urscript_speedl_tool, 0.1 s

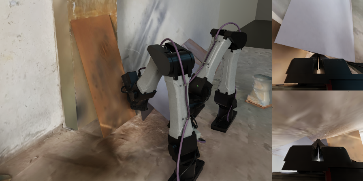R 142 610 1043, -41 87 27, -83 -24 -50, 0. L 23 562 1133, 23 46 86, 96 3 -27, 0. Camera 631, -1 39 92, 100 1 0

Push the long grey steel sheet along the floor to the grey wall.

speedl(in_tool([-0.021, -0.027, 0.008, 0.04, -0.01, 0.15]), a=5) # right
rq_move(255) # right
speedl(in_tool([0.014, 0.001, 0.035, 0.00, 0.00, 0.00]), a=5) # left
rq_move(255) # left
